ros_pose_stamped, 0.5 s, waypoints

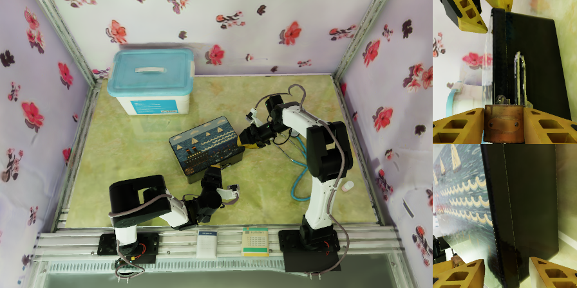R 340 -97 80, -13 76 -63, 20 -60 -77, 35. L 236 0 81, 94 -29 -20, -23 -7 -97, 29. Camera -152 11 960, 49 -1 -87, -2 -100 0
right_pose: {position: {x: 0.3403, y: -0.0967, z: 0.0802}, orientation: {x: -0.895, y: -0.118, z: 0.016, w: 0.429}}
right_gripper: {position: 0.0346}
left_pose: {position: {x: 0.2364, y: 0.0002, z: 0.0806}, orientation: {x: -0.502, y: 0.590, z: -0.534, w: 0.339}}
left_gripper: {position: 0.0290}

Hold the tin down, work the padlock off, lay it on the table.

right_pose: {position: {x: 0.3228, y: -0.0949, z: 0.0643}, orientation: {x: -0.902, y: -0.104, z: 0.058, w: 0.415}}
right_gripper: {position: 0.0330}
left_pose: {position: {x: 0.2302, y: -0.0242, z: 0.0949}, orientation: {x: -0.459, y: 0.611, z: -0.585, w: 0.271}}
left_gripper: {position: 0.0000}
